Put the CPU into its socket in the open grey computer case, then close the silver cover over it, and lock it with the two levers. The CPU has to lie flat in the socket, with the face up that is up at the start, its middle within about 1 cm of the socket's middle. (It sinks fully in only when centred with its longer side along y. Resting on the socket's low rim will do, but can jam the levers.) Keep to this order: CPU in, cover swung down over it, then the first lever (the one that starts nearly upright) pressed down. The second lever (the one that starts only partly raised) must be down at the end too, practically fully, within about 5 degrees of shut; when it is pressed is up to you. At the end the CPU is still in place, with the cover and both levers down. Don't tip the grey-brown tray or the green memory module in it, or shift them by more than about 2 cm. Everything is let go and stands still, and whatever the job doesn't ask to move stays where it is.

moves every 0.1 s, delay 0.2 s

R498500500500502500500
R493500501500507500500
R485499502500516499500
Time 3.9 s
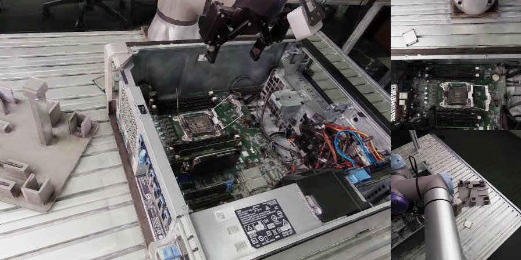C547 R532575361495599510593501536083

R476499504499526499500
R467498507499537498500
R458498509499548498500
R452498512499558497500
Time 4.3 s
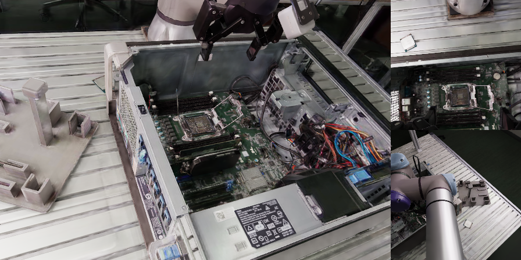C547 R527575362497599510598501517083

R447499515500566497500
R444499519500573496500
R443499522501579495500
R443500524501583495500
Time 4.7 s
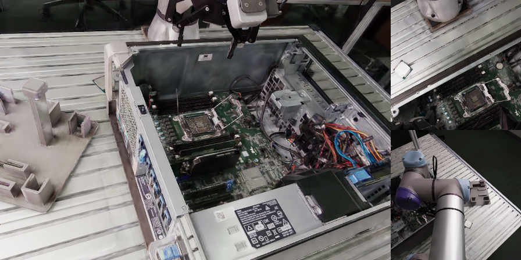C547 R516574365504599510596499473083

R445500526501586494500
R448501526501587494500
R451501527502587494500
R455502526502585493500
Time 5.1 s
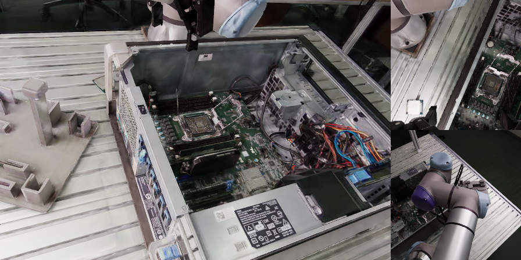C547 R503574370513599504557496418083

R459502525502581492500
R463503523502577492500
R467503521501570492500
R471503518501563493500
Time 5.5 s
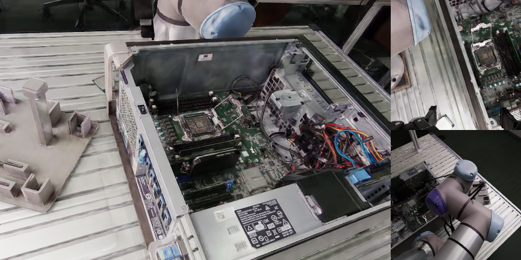C547 R492574377519598494490496401083

R475503515500554493500
R480502512500543494500
R486502509500532496500
R491501506500520497500
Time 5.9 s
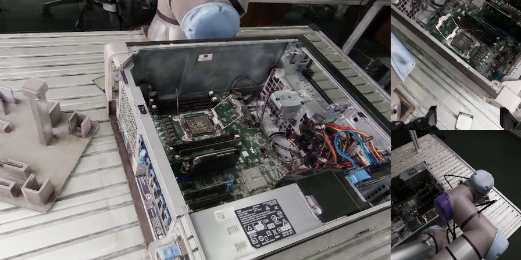C547 R484575381519597484440499420083

R495501503500512499500
R498501502500506499500
hold
hold
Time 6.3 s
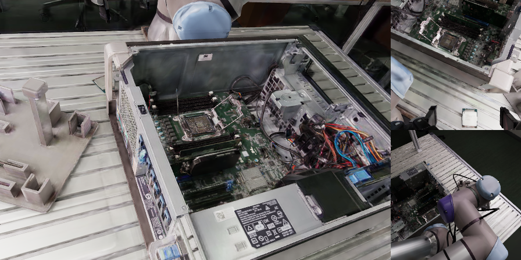C547 R483575382518597482430500428083

hold
hold
hold
hold
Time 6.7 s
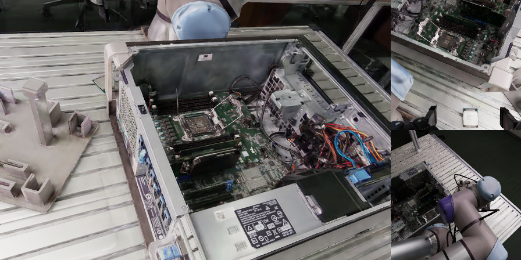C547 R483576382519597482429500429083

R497504499
R489517499
R478536500
R469558502
R465576506
R467589510
R474594513
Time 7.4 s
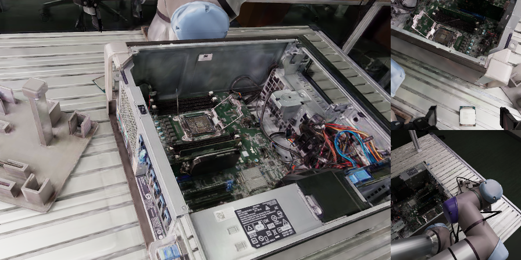C547 R477585382519596481429500429083

R483590515
R491578515
R497560512
R500539508
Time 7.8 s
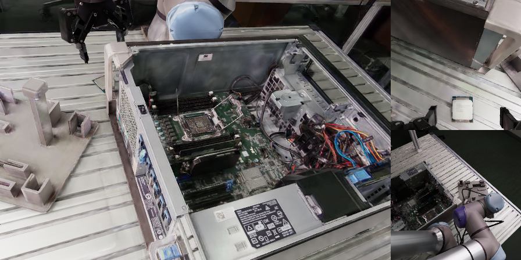C547 R471609386519596481429500429083

R501523505
R501512503
R500505502
R500502501
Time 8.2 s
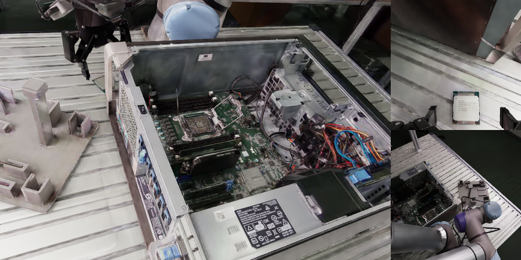C547 R471616387519596481429500429083

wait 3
R500502500
R501504499
R501505499
R501506499
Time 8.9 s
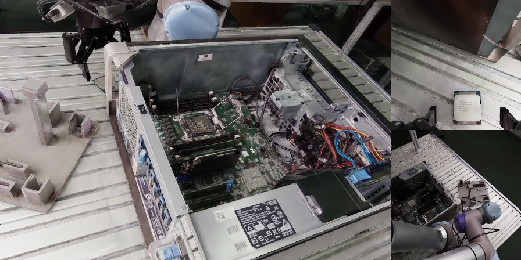C547 R471617387518597482429500429083

R501505498
R501505498
R501505498
R501504498
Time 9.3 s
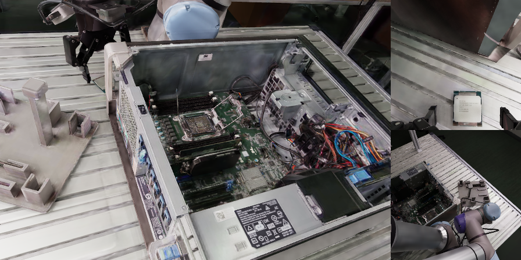C547 R471618387518597482429500429083

R501504499
R501504499
R501504499
R501504498
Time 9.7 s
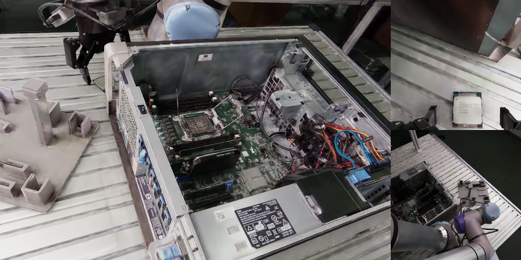C547 R471619387518597482429500429083

R501504498
R502504498
R502504498
R502503499
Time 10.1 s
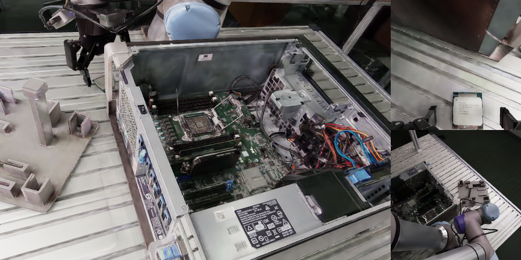C547 R471620387518597482429500429083

R501503499
R501502499500500500460
R500501499500500500460
R500500499500500500460
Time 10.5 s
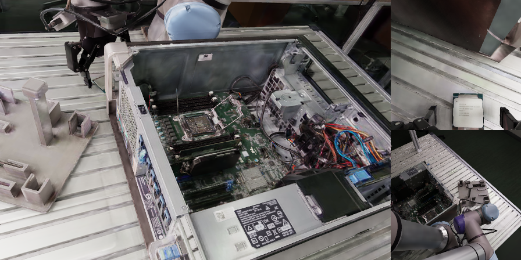C547 R472621387518597482429500429083

hold
R500500499500500500460
R500500499500500500473
R500500500500500500487
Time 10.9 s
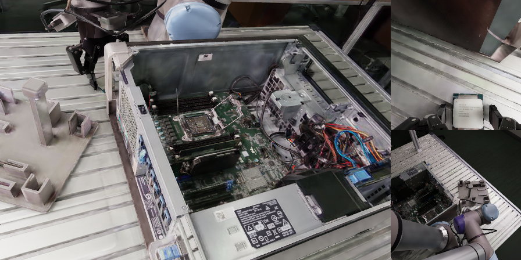C547 R472621386519597482429500429045

R500500500500500500488
R500500500500500500488
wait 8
R500491500
R500481500
R500461500
R500443500
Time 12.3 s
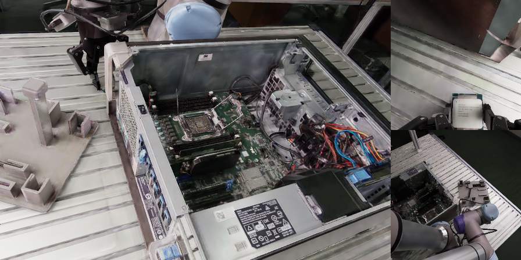C547 R472621386519597482429500429044

R500427500
R501417500
R509412497500494500490
R517410493500489500490
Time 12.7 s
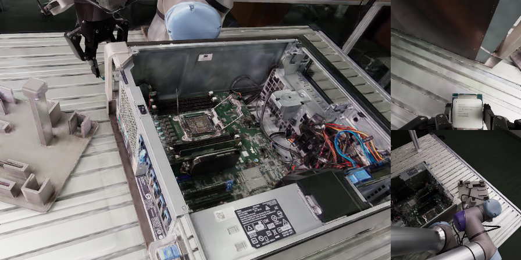C547 R472607386519597482429500429044

R517431494500490500490
R525438489500484500490
R531444486500480500490
R538445482500475500490
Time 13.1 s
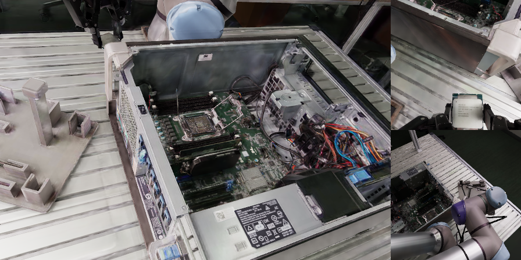C547 R476586384520597484436500423043

R543444480500471501490
R546444479500469501490
R547444478500468501490
R547444478500467500490
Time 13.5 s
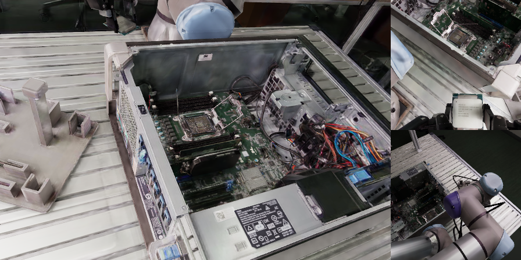C547 R484575380523597488452500412042

R547444478500467500490
R546446479500468500490
R545447479500469500490
R538456483500474500490
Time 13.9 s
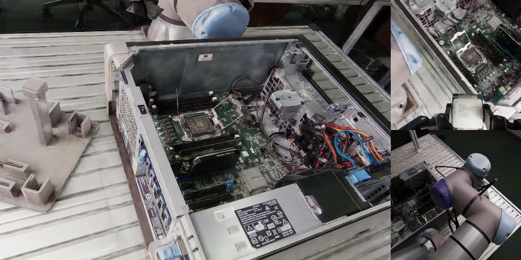C547 R495561375525597494477500403042

R531464486500479500490
R521475491500486500490
R513485495500491500490
R507491497500495500490
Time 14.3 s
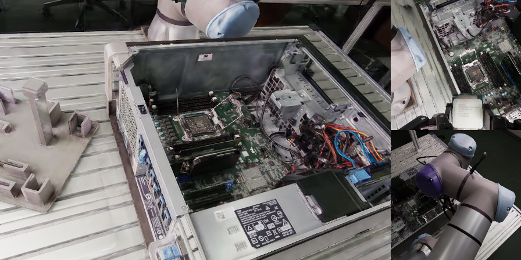C547 R504551370526597500499500400042

R503496499
R501498500
hold
hold
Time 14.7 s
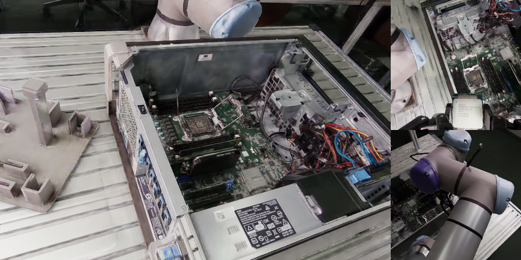C547 R505549370526597501502500400042

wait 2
R500504497
R500516491500497500490
R502535481500494500490
R507558472500490500490
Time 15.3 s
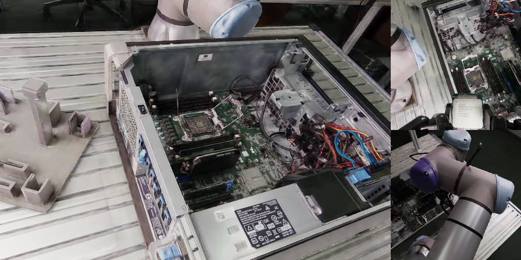C547 R505549369526597501503500400042

R515579466500486500490
R525596464500483500490
R537608468500481500490
R547613476500480500490
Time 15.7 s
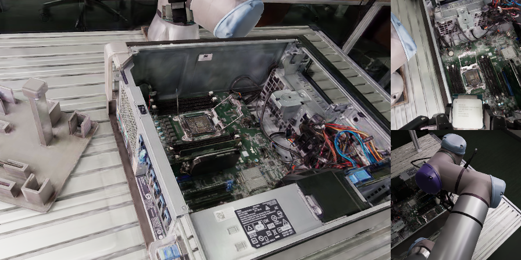C547 R507564362525597503512500401042

R554611487500480500490
R555602497500481500490
R550586505500484500490
R540565508500488499490
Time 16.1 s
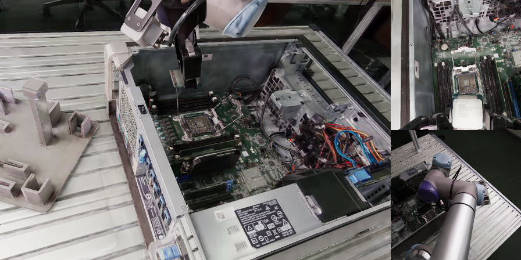C547 R519593357524597508530500405042

R527542508500492499490
R517525506500495499490
R509513503
R505507502
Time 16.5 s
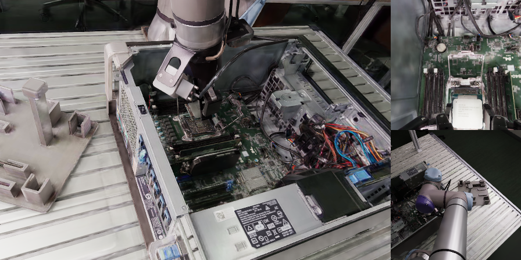C547 R527605358524597510538500407042

R503504501
R502502501
hold
hold
